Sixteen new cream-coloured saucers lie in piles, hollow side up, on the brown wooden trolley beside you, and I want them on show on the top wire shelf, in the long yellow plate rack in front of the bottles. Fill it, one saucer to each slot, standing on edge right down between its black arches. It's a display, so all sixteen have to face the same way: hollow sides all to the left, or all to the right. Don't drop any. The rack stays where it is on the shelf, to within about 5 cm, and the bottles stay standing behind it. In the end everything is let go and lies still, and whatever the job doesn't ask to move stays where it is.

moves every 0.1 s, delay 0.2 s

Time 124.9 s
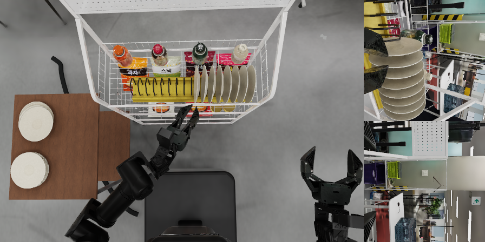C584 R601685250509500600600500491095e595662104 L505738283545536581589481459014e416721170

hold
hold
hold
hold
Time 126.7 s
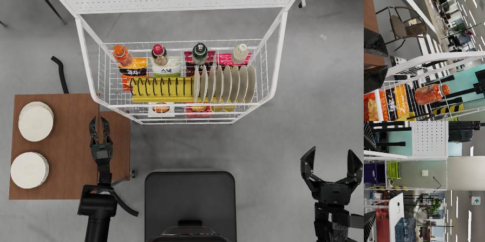C584 R601685250509500600600500491095e595662104 L402754272475524594591539515014e419711130

L415503409483501533500e503460458
L427499411480503531500e503458463
L437498414478504527500e503459468
L449495421478505523500e503461474
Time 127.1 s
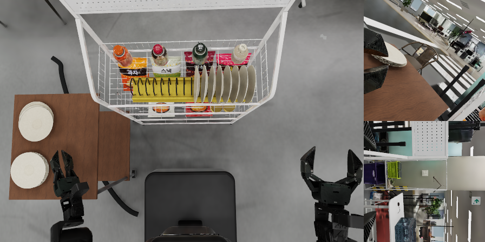C584 R601685250509500600600500491095e595662104 L364755236461527588561579503014e420696112

L458494429480505520500e503465479
L467493442482504515500e503471485
L476495456486503510500e502478490
L486496474492502506500e501487494
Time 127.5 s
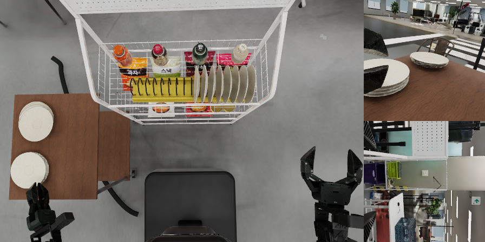C584 R601685250509500600600500491095e595662104 L345753206457540581533591473014e422681102

L494500488496501502500e501495498
L499501497
hold
L501502499
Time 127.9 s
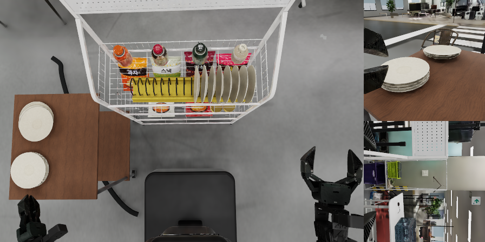C584 R601685250509500600600500491095e595662104 L340751197456545578525589463014e422676099

L501502499
L501502499
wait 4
L500510501499500500500
L499519502497500499500
L498525505495499498500e480498506
L497527506494500498500e476496508
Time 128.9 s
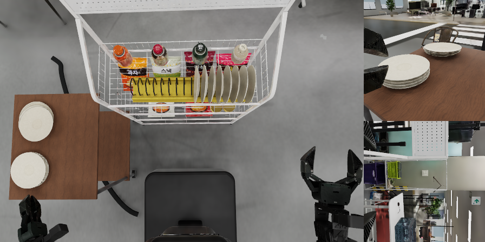C584 R601685250509500600600500491095e595662104 L341755197456546577526589461014e421677100

L498527508494501498500
L494527509494499497500
L494517514497500498500
L493509514e484504510
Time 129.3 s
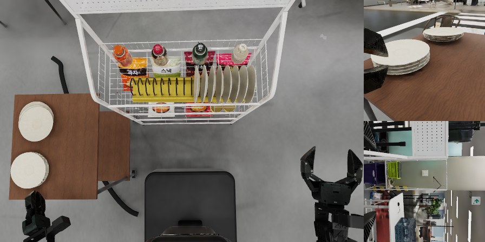C584 R601685250509500600600500491095e595662104 L339765199458554573529584454014e414678103

L492505512e486502509
L492503513
L494501509
L496499506
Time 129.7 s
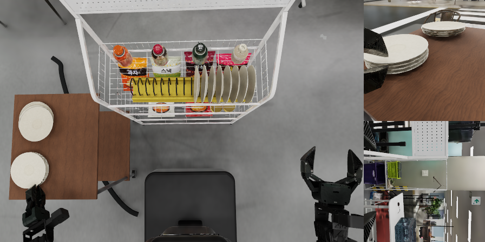C584 R601685250509500600600500491095e595662104 L336769205459556572529583453014e408680107

L498500503500499500485
L498499502500499501485
L500499502500500500491
L500498502
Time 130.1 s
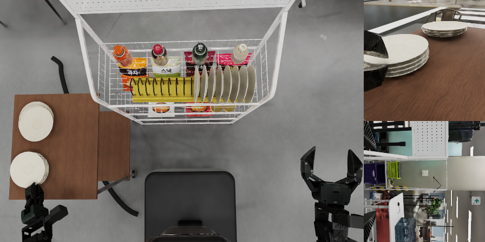C584 R601685250509500600600500491095e595662104 L335770206458556571530583452007e407682108

L500498501
hold
L507490497
L514481494
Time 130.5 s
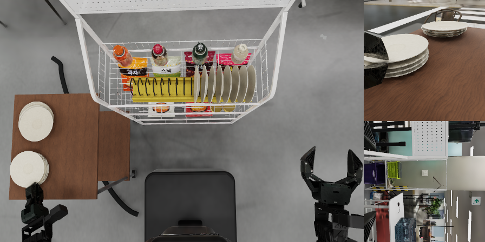C584 R601685250509500600600500491095e595662104 L335770207458556571530583452004e408681108

L526472488503501494497
L534465485505503489497
L537463482505504486497e508453481
L537464482505504485497e503450486
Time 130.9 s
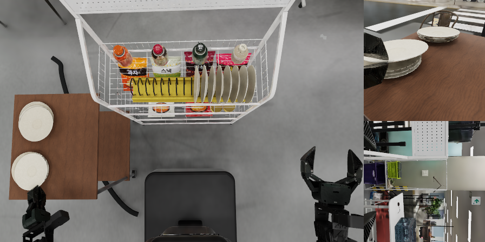C584 R601685250509500600600500491095e595662104 L344762204463557573535582455003e412675103

L538466482504504485497
L539467481505504484497
L522480489503502491497
L504494495e496486501
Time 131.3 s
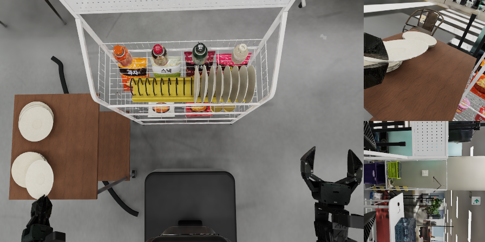C584 R601685250509500600600500491095e595662104 L360748197480557580551576459003e415658097

Le494492502
hold
hold
hold
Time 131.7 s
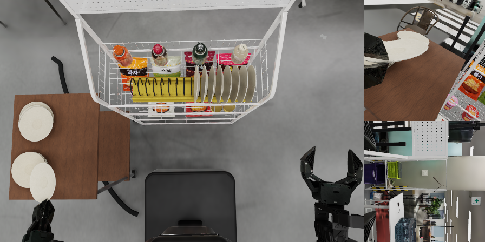C584 R601685250509500600600500491095e595662104 L363745195483557581554574459003e416652096

hold
L504492500
L509486500
L516478500e504468499
L522473500e504458501
L527472500
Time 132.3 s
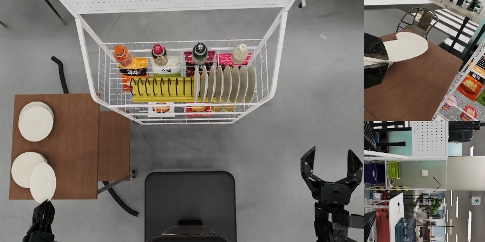C584 R601685250509500600600500491095e595662104 L366741195483556581554574460003e418648096

L527472500
L516483501e505474504
L506494501e494484505
hold
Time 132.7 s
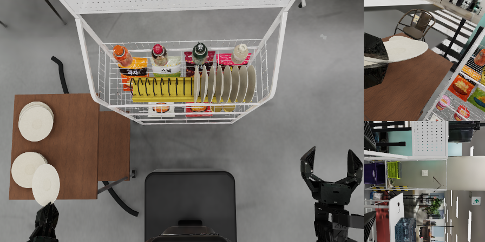C584 R601685250509500600600500491095e595662104 L375730195483556581554574460003e423635096

hold
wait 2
L501502502501500499497e498502500
L506505507503499497497e497509499
L512509515506497493497e496519497
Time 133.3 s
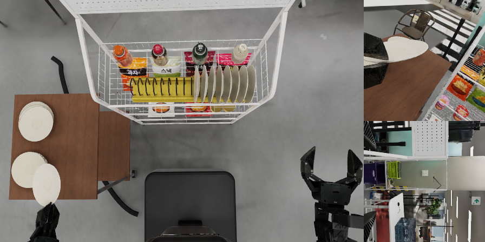C584 R601685250509500600600500491095e595662104 L376730195483557581554574459003e421632097

L520513523509495489497e494529497
L529515532512494486497e492537498
L538517539513494483497e490544500
L546516545513495480497e489550503
